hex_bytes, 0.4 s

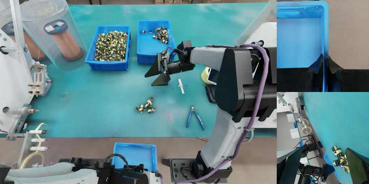R 55 453 328, -92 40 5, 40 92 6, 87. L -15 604 -74, 52 85 -5, -4 -4 -100, 4. Camera 550, -1 87 49, 100 1 0

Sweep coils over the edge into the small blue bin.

7499A493180080E7EF0007A27989517F6811810FFF
